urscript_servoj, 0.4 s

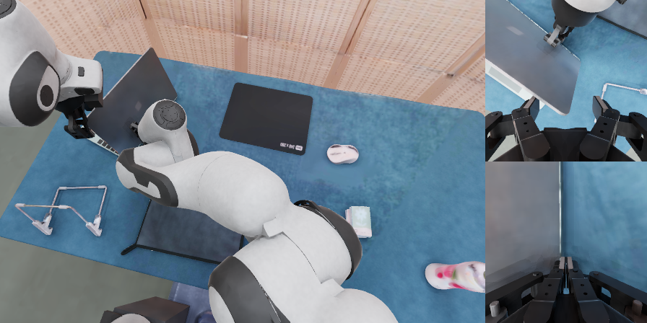R joints 35 65 20 -72 1 162 8, 539 405 27, 14 52 -84, -22 -82 -54, 1. L joints 13 -1 9 -133 10 137 37, 481 464 220, 4 14 -99, -92 -38 -9, 66. Camera 228 12 786, 38 9 -92, 23 -97 0
servoj([0.6053, 1.1276, 0.3514, -1.2541, 0.0156, 2.8310, 0.1425]) # right
rq_move(252) # right
servoj([0.2185, -0.0186, 0.1657, -2.3246, 0.1734, 2.3890, 0.6509]) # left
rq_move(57) # left

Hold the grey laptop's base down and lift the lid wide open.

rq_move(254) # right
servoj([0.2140, -0.0311, 0.1610, -2.3385, 0.1806, 2.3853, 0.6353]) # left
